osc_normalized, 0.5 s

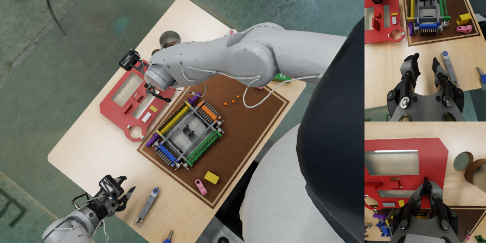R 515 -101 41, 31 0 -95, 0 -100 0, 7. L 346 232 97, -11 -81 -57, -99 13 0, 30. Camera 224 105 1109, 10 -14 -98, -80 -60 0

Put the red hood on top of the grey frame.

[-0.059, -0.001, 0.189, 0.000, -0.005, 0.003, 1.00, 0.000, 0.000, 0.000, 0.000, 0.000, 0.000, 0.50]
